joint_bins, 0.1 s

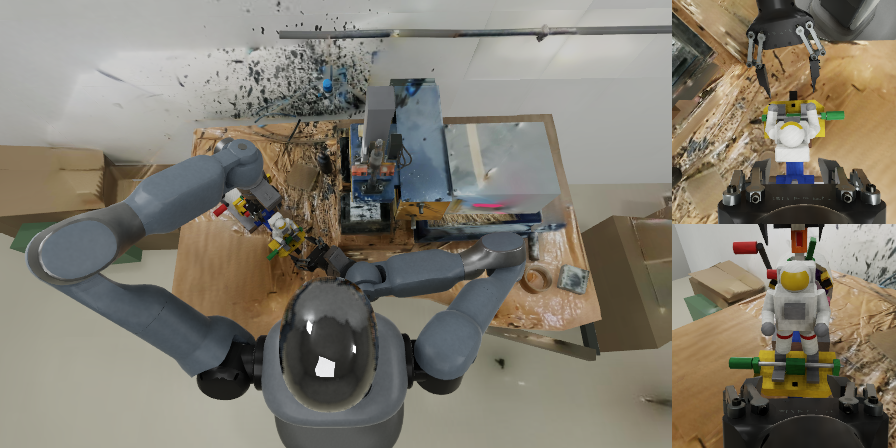R joints 2 51 -71 132 79 -16 48, 344 114 154, 51 65 -57, 77 -64 -4, 71. L joints 91 56 -61 -110 -40 -5 62, 402 177 281, 2 -5 -100, -69 73 -5, 53. Camera -16 -15 1283, 36 1 -93, -1 -100 -1

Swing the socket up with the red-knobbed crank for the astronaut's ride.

128 125 127 128 125 130 120 176 125 126 128 127 128 129 129 97
